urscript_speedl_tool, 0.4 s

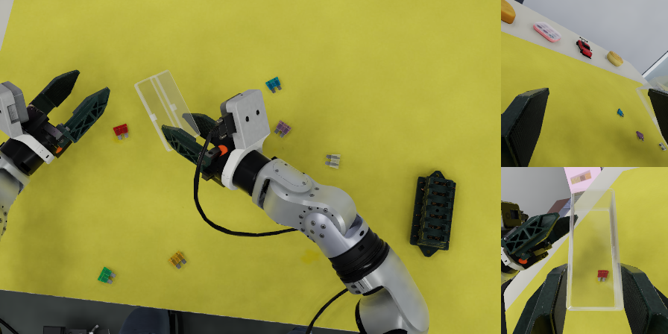R -87 882 244, -78 25 57, 59 59 55, 35. L -205 888 297, 64 4 77, 64 -59 -50, 73. Camera 992, 0 98 21, 100 0 0

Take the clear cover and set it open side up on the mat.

speedl(in_tool([0.064, -0.014, -0.005, 0.46, 0.33, 0.47]), a=5) # right
rq_move(255) # right
speedl(in_tool([-0.005, 0.104, 0.030, -0.30, 0.18, -0.52]), a=5) # left
rq_move(26) # left
